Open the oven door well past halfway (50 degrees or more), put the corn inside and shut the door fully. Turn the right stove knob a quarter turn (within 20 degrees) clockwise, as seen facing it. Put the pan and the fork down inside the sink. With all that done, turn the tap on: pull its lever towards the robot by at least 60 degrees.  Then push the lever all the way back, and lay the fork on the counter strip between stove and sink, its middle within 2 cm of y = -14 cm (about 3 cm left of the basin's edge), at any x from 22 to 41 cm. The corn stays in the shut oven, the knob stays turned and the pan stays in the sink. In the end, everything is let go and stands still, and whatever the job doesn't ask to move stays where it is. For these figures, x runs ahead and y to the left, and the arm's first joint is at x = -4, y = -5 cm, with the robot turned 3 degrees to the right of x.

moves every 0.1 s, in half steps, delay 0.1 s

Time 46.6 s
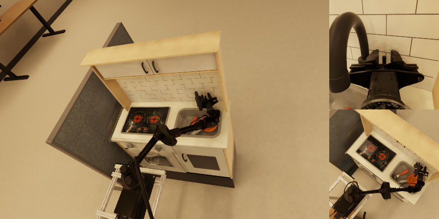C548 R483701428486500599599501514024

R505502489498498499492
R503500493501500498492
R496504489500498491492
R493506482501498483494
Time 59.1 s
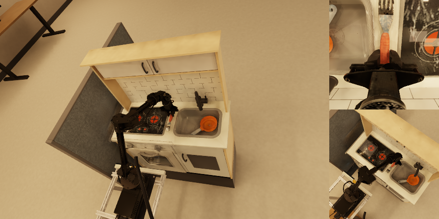C548 R434714417500600500403500525020

R499528497
R503514499500498500517
R503500499500498500517
R503502499500500500513
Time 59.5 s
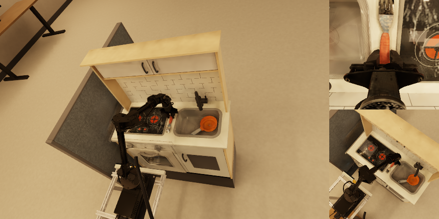C548 R434718417500600500403500524028

R504498500
R504494500
R504494500
R502496501
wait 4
R503460499501500498500
R506420501500502496500
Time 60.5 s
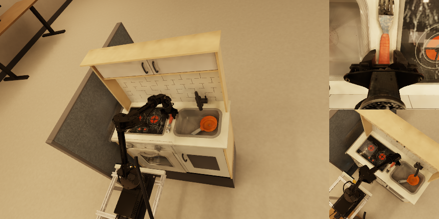C548 R433718417499600499403499524035

R486406498
R463406499
R441420494
R422430498
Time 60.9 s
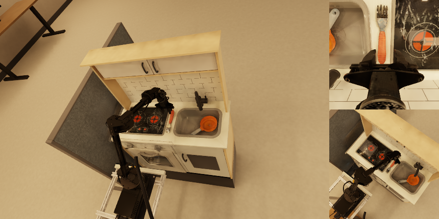C548 R430702416500600501403500526035

R446460498
R478486499
R495498496
R501502494
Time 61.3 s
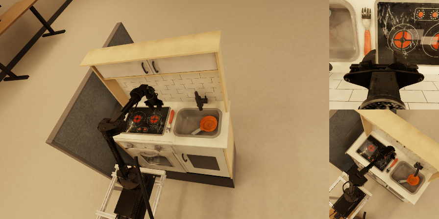C548 R421695417500600503403500523035

R501502494
R501500494
R500498496
hold
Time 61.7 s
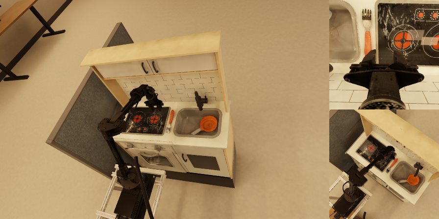C548 R421695417501600501403500524035

hold
hold
hold
hold
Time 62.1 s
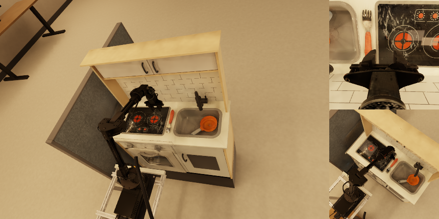C548 R421695416501600501403500524035

hold
hold
hold
hold
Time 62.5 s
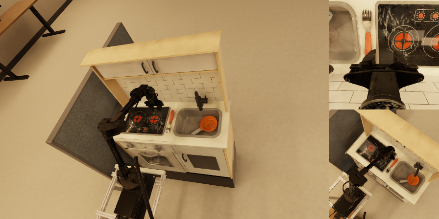C548 R421695416501600501403500524035

hold
hold
hold
hold
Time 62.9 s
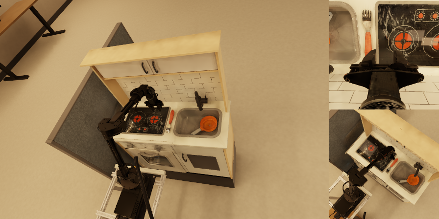C548 R421695416501600501403500524035

done
